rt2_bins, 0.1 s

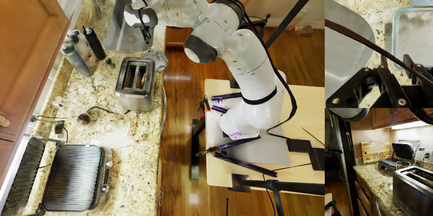R 547 -503 119, -1 -5 -100, -50 87 -4, 30. Camera 380 305 859, 3 -40 -91, -100 -8 0

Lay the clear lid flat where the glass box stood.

0 128 128 128 128 128 128 167
